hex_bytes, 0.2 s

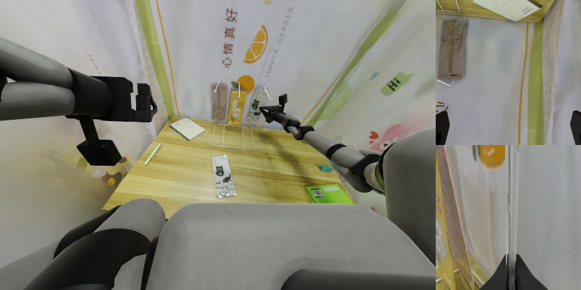R 264 340 629, -69 1 72, 72 0 69, 4. L -186 149 256, 1 61 79, -100 1 1, 89. Base. Camera 511, 3 72 70, 100 -5 0

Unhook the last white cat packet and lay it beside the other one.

7FB75D7549EF7F2809FFF80080080080080080001F800800800
